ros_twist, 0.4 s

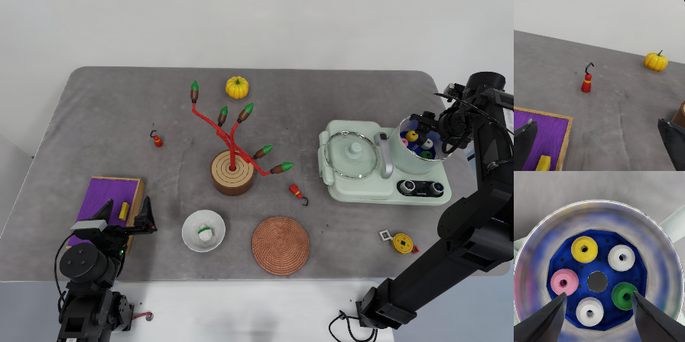R 429 -498 172, 39 -18 -90, -42 -91 0, 51. L 243 288 132, 98 -5 -19, -1 -97 22, 91. Camera 0 6 770, 46 -4 -89, -1 -100 4

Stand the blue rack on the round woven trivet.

right_twist: {linear: {x: 0.000, y: -0.001, z: 0.000}, angular: {x: 0.00, y: 0.00, z: -0.02}}
right_gripper: {position: 0.051}
left_twist: {linear: {x: 0.000, y: 0.000, z: 0.000}, angular: {x: 0.00, y: 0.00, z: 0.00}}
left_gripper: {position: 0.091}
